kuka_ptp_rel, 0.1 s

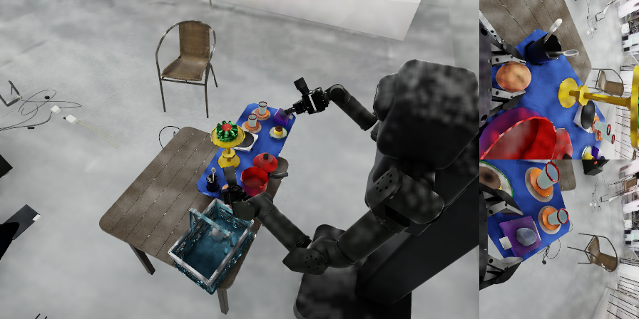R joints 4 -22 -23 -115 -54 66 -38, 461 -453 222, 67 -33 -67, -44 -90 0, 76. L joints -23 22 -29 -85 5 43 -36, 564 103 155, 48 -57 -67, -77 -64 0, 47. Camera 228 750 1192, 26 -60 -75, -92 -39 0

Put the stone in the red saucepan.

R: PTP_REL {A1 -0.60, A2 -0.40, A3 0.68, A4 1.42, A5 0.72, A6 -0.86, A7 0.77}
R: GRIP(76.4)
L: PTP_REL {A1 0.20, A2 0.76, A3 0.41, A4 -2.32, A5 0.37, A6 1.88, A7 -0.39}
L: GRIP(1.8)
